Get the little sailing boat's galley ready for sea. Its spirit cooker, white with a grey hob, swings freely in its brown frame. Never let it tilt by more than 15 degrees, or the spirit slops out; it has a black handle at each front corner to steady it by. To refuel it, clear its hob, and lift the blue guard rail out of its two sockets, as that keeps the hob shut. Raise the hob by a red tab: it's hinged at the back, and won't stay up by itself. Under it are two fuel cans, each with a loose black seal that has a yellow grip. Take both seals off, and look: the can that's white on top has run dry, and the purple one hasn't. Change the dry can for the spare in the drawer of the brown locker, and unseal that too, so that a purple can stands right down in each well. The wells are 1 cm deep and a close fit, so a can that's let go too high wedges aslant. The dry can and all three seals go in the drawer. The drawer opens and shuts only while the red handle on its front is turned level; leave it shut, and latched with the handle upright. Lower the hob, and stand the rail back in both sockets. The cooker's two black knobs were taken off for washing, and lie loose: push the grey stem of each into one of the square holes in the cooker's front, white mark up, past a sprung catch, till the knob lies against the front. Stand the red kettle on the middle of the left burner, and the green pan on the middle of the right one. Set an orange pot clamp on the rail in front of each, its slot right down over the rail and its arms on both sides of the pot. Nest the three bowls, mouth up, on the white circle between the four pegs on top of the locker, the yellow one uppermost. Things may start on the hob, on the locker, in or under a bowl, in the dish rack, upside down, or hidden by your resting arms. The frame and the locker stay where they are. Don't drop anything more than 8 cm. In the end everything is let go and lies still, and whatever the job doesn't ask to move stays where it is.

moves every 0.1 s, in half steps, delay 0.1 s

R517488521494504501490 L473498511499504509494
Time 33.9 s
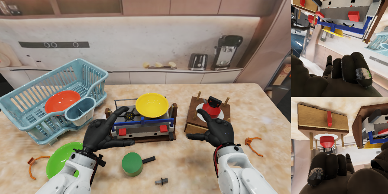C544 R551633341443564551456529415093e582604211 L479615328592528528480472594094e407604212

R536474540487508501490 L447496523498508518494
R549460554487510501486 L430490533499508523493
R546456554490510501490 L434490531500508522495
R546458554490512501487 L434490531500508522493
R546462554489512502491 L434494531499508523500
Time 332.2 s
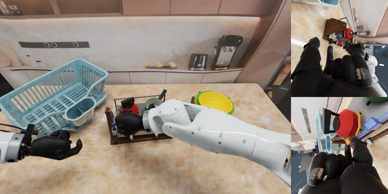C544 R480631347495581558600501506018e585577279 L430626323501581558600500499034e369547236

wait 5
R503492473
R505484446
R522488445498506503500
R538492460497514505500
R556500480497522505500
R565502488496524507500
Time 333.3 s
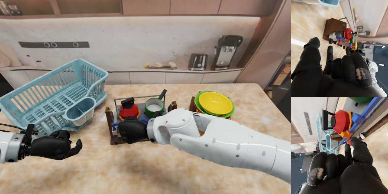C544 R487629337499582557600503496018e593577272 L430626323501581558600500499034e369547236

R572506492494526506500
R573506495494528506500
R569506493496528507500
R571506494496528507500
R571508494496526507500
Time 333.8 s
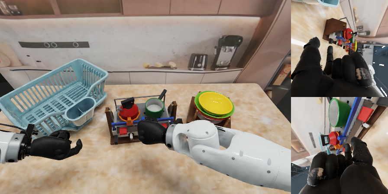C544 R506631336508585552595508471018e603576261 L430626323501581558600500499034e369547236

R573506495496526507500
R574508493494528506500
R571506494496528507500e525490454
R571506494496528507500e524490456
R574508493494528506500
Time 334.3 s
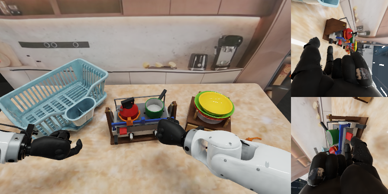C544 R524632335515588546584512448018e610572251 L430626323501581558600500499034e369547236

R573506495494526506500
R573506495496526507500
R573506495497528505500
R573506495495528504500
R570506496496526507505
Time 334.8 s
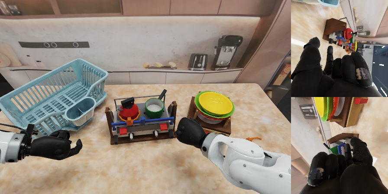C544 R542634334521591537568514428018e615567243 L430626323501581558600500499034e369547236

R573504495496526507505
R574506493495528504500
R574506496495528504500
R570506496496528507500
R574506496497528505500
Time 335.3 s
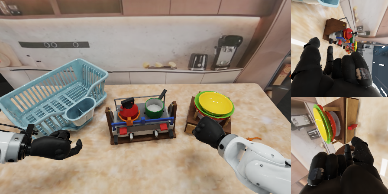C544 R560635333523594527546514413021e617561238 L430626323501581558600500499034e369547236

R576506497495526504500
R578506498495528504500
R578504498497528505500
R574506496495528504500
R575506499495528504500
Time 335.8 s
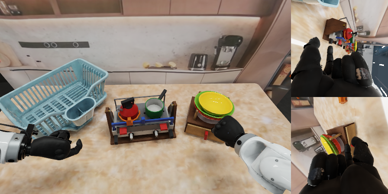C544 R579637332523596517522512403021e619556235 L430626323501581558600500499034e369547236

R573508502497528505500
R574512508497528505500
R570516510497526505500
R567518515497528505500
R561522521497528505500
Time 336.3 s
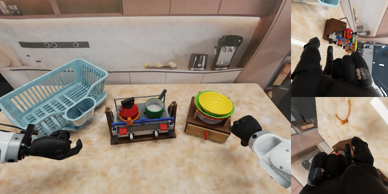C544 R596642333520598507497507400021e619556236 L430626323501581558600500499034e369547236

R556528527497528505500
R556530532497528505500
R550530533497526505500e485550516
R542524530498522503500e484546513
R535522520498518503500
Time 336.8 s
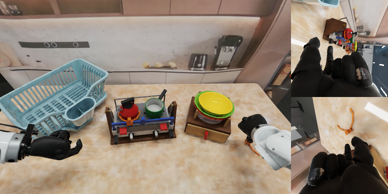C544 R608649340517599499474503404021e616564240 L430626323501581558600500499034e369547236

R521514512499510502500
R518508512499508502500
R517508514499510502500
R517508514501510503500
R514508512501506503500
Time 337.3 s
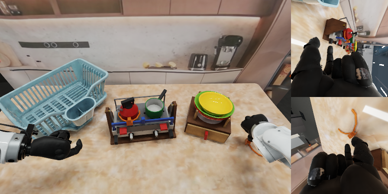C544 R612653343514599496465501406021e614569242 L430626323501581558600500499034e369547236

R515506510500506500500
R512504510500506500500
R512504510499506502500
R513506509499506502500
R510502507
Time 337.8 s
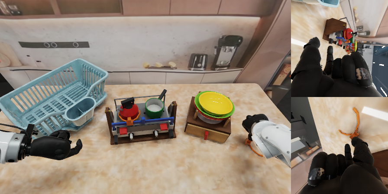C544 R615655345513599494461500408021e612572244 L430626323501581558600500499034e369547236

R503500502
R501498503
R501496503
R502496501
R503498502
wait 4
R501520503502500501500
R501542503503500502500
R501548496
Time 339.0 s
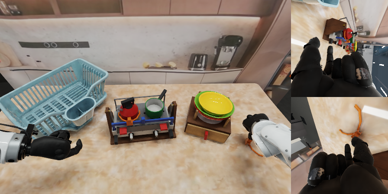C544 R616658346512599496461501408021e611573245 L430626323501581558600500499034e369547236

R501542491
R502526494
R501516496
R501510496500500500475
R498508496500500500475
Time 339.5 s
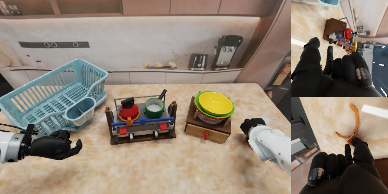C544 R616663346512599496460501408012e609577246 L430626323501581558600500499034e369547236

R499506494498500499493
R498506496498500499493
R498506496497498501493
R498494496
R498482496
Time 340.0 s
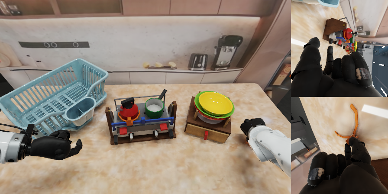C544 R616663345511599495461500408012e610576246 L430626323501581558600500499034e369547236

R499456497
R502434501
R503450507
R498480506
hold
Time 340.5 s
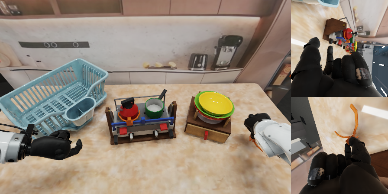C544 R616654345512599495461500408012e613571244 L430626323501581558600500499034e369547236

hold
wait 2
R478486490501486498493
R453474481502474497493
R443470474502468497493
R439472472501466498493
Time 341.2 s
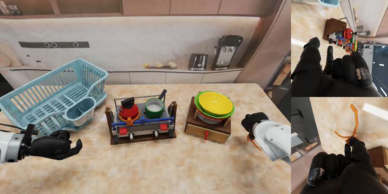C544 R608650343513599499475502403012e615566241 L430626323501581558600500499034e369547236

R442472472501466498493
R442470472501466498493
R442470472501468498493
R443470474501468498493
R443472474499466497493
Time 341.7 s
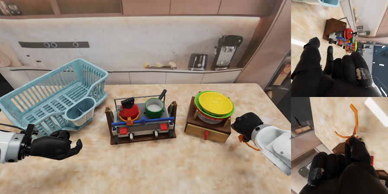C544 R594642336514599505505504400012e619556235 L430626323501581558600500499034e369547236

R444472473502466497493
R444470473502468497493
R442472472499468497493
R443470474501468498493
R444468475501468498493
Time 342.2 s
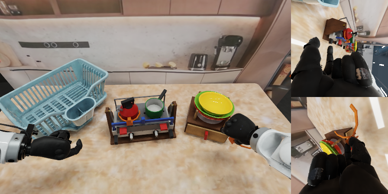C544 R579634330515598510534504406012e620549232 L430626323501581558600500499034e369547236

R444468475501468498493
R442466479504468498493
R443466484504468498493
R442468486504466498493
R444470494504468498493
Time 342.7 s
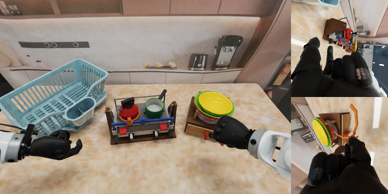C544 R564627324513598516561505421012e621545231 L430626323501581558600500499034e369547236

R443474499501468498493
R441476506503468499493
R439480513506468499493
R442484519506468499493
R443486525503468499493
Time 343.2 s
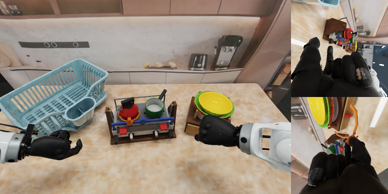C544 R549623324510597520582504443012e619552235 L430626323501581558600500499034e369547236

R442488529503470499493
R440488533503470499493
R440488533503470499493e472568546
R442488534504470501493e467562550
R442490534504470501493
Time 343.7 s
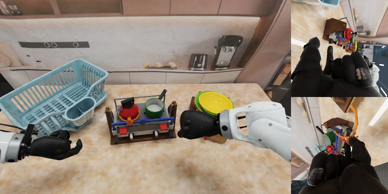C544 R533621330505597524595503470012e613566247 L430626323501581558600500499034e369547236

R443492532503470499493
R441492528501468498493
R442492529502468497493
R441492531501470498493
R446494527501474498493
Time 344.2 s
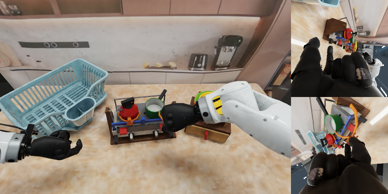C544 R518619337499596527600501499012e604573261 L430626323501581558600500499034e369547236

R466496519501484498493e479480546
R476504518501486498494e485476538
R481510518501486498494
R479510517500490500494
R487506513501494498494
